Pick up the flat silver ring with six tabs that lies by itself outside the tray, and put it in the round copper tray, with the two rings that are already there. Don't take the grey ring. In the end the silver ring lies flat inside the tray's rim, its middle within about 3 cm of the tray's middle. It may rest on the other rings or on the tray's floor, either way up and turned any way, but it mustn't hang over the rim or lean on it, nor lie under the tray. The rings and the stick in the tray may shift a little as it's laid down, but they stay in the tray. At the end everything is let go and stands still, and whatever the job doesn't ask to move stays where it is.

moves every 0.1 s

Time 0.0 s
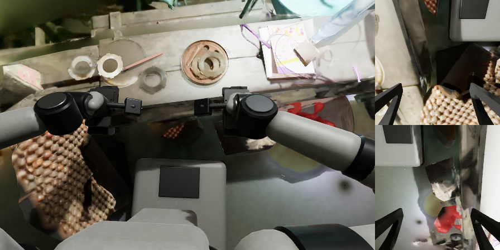C578 R526653285499600499503501600090e580565231 L438653287500600497497497400089e380565239

L497501505500501500460
L495501510500502500460
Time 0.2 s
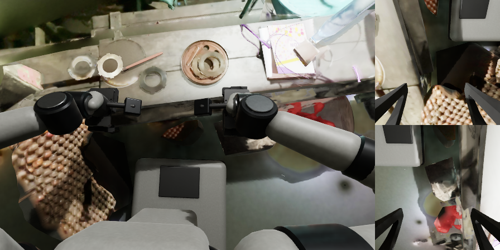C578 R526653285499600499503501600090e580565231 L437653288500600497496497400065e380565239

R498501499 L493501514500502500471
R499501499 L494501513500502500491
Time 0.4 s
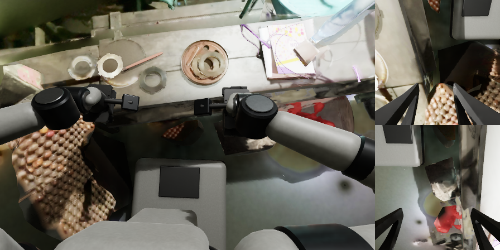C578 R526653285499600499503501600090e580565231 L435654291500600498495498400045e380564240

L497501509e504493504
L497501509500502500500e505492505
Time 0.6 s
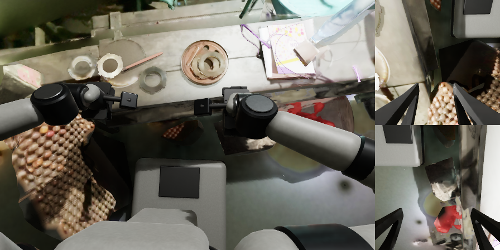C578 R526653285499600499503501600090e580565231 L434654293499600497494497400045e381564240

L497499512
L496500515501503499500
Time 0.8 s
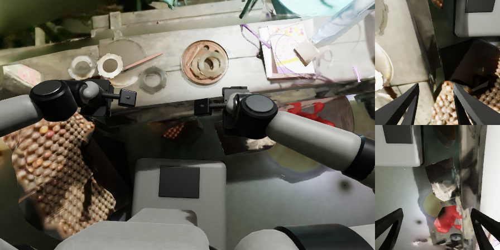C578 R526653285499600499503501600090e580565231 L433654295499600498493498400045e381563241

L496502514500503499500
L495502513
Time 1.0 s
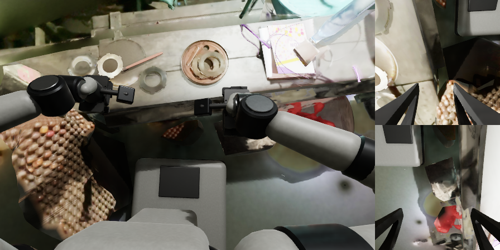C578 R526653285499600499503501600090e580565231 L432655298500600498492498400045e382563241

L496502512499502500500
L496502512500503500500
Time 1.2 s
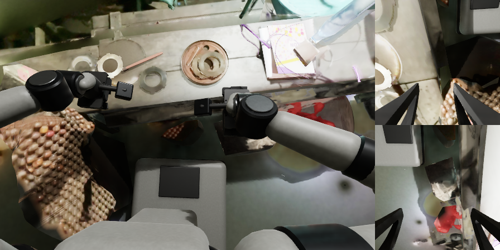C578 R526653285499600499503501600090e580565231 L431655301499600499490499400045e382563242

L498502509
L497502509499502499500
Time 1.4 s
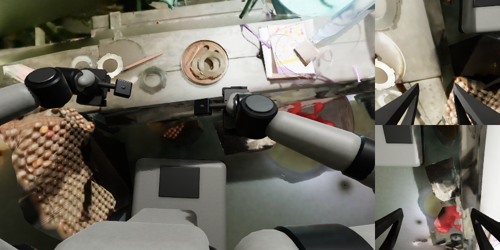C578 R526653285499600499503501600090e580565231 L430655303499600499489499401045e382564243

L497503510
L495504512500502500500
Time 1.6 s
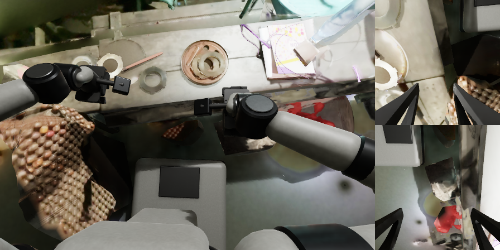C578 R526653285499600499503501600090e580565231 L428655306499600499488499401045e382564243

L496504511500503500500
L497504511499503499500
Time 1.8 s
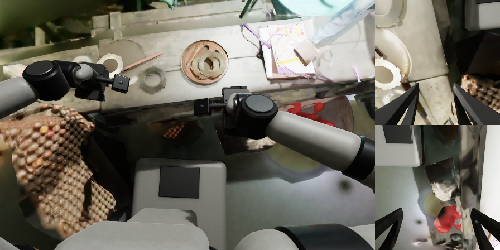C578 R526653285499600499503501600090e580565231 L427656308500600499486499401045e382565244

L496504512499502500500
L496504512499502500500
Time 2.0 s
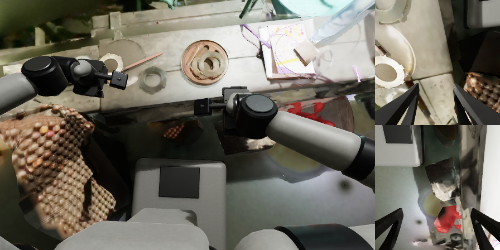C578 R526653285499600499503501600090e580565231 L426657311499600499485499401045e383566245

L499504507
L498503508500502499500
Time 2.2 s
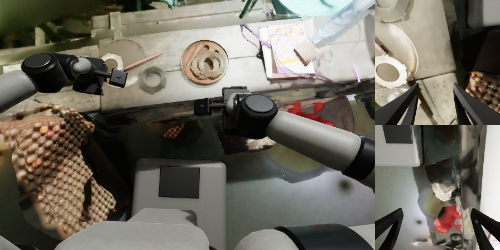C578 R526653285499600499503501600090e580565231 L425657313499600500484499401045e383566246

L497505509500503499500
L495505512
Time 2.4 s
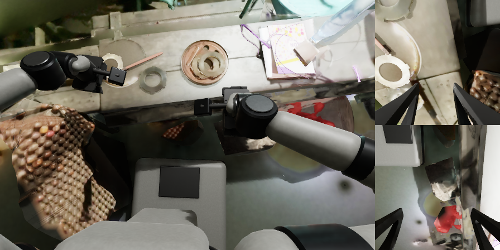C578 R526653285499600499503501600090e580565231 L424658315500600500483500401045e383567246

L496506511499502500500
L497506511499503500500
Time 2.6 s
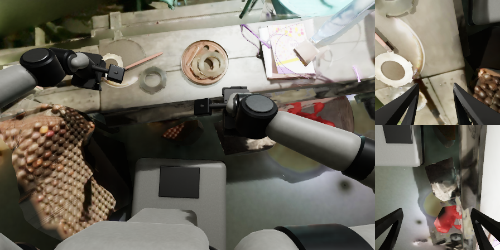C578 R526653285499600499503501600090e580565231 L423659318499600500482500402045e384568247

L497505511499503500500
L496505512499503500500
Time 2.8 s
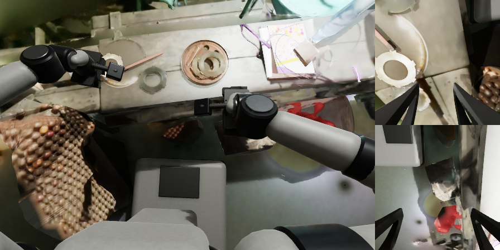C578 R526653285499600499503501600090e580565231 L422660321499600500480500402045e384570249

L498504508
L499505507500502499500
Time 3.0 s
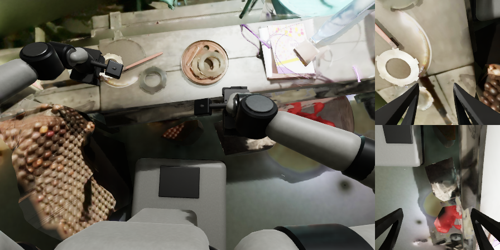C578 R526653285499600499503501600090e580565231 L421661322499600500479500402045e385571250

L498507509
L495507512500502500500
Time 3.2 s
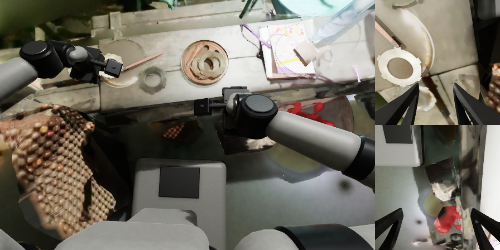C578 R526653285499600499503501600090e580565231 L420662325499600501478501402045e385572250

L497507511
L499507510499503499500
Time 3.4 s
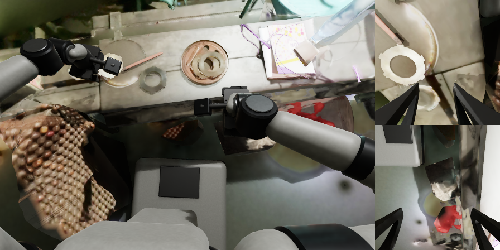C578 R526653285499600499503501600090e580565231 L419663327499600501476501403045e386573252

L498508510499503499500
L497507509
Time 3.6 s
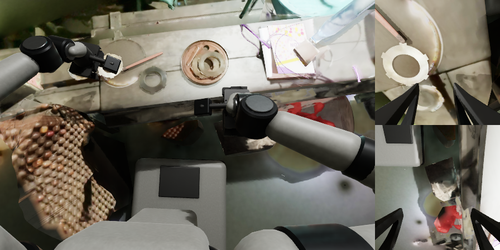C578 R526653285499600499503501600090e580565231 L417665330499600501475501403045e387575253

L499506507499502500500
L500506506
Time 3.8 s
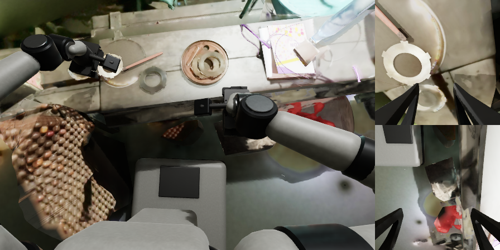C578 R526653285499600499503501600090e580565231 L417666331499600501474501403045e388576254

L500507505
L500508504
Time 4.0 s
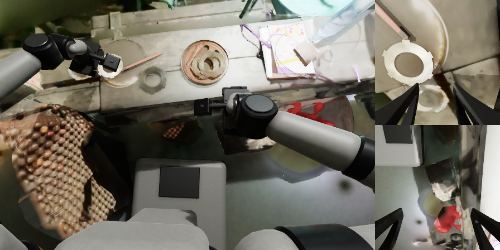C578 R526653285499600499503501600090e580565231 L416667332499600501474501403045e388577255

L500508504499501499500
L501507503
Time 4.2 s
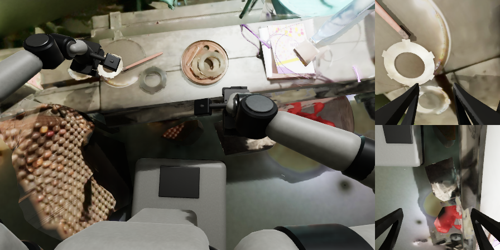C578 R526653285499600499503501600090e580565231 L416668333499600501474501404045e389578255

L500506503
L501505503500502500500
